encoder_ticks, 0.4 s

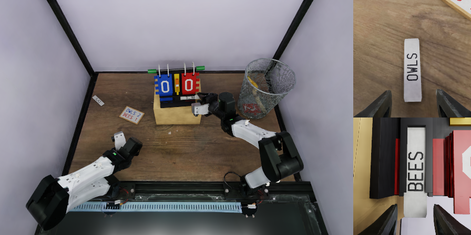R joints 21 86 44 25 -15 -84, 403 -100 194, 76 57 -31, 36 3 93, 36. L joints -39 54 16 -28 -38 -52, 205 284 48, 63 29 -71, 40 -91 -2, 43. Camera -172 3 959, 52 1 -86, 0 -100 -1
2291,3031,2546,2329,1881,1089,36,1599,2657,2229,1725,1613,1451,43

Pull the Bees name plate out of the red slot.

2288,3032,2548,2331,1879,1085,36,1599,2657,2229,1725,1613,1451,44
